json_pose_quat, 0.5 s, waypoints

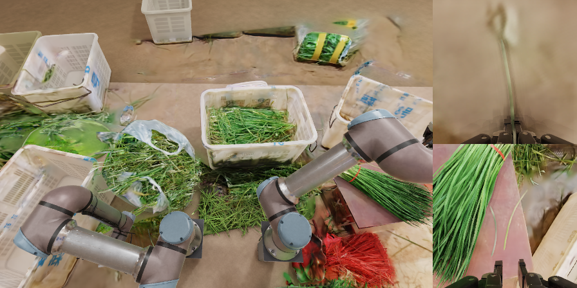R 400 -879 550, 0 0 -100, 100 0 0, 20. L -27 660 14, 0 -1 -100, -25 97 -1, 4. Camera -174 49 1438, 54 3 -84, 3 -100 -1
{"right": {"position": [0.400, -0.879, 0.550], "rotation": [0.000, -0.706, -0.708, 0.002], "gripper": 0.020}, "left": {"position": [-0.027, 0.660, 0.014], "rotation": [0.000, -0.123, 0.992, -0.003], "gripper": 0.004}}

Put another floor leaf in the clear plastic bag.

{"right": {"rotation": [0.001, -0.707, -0.707, 0.002]}, "left": {"position": [-0.010, 0.658, 0.143]}}
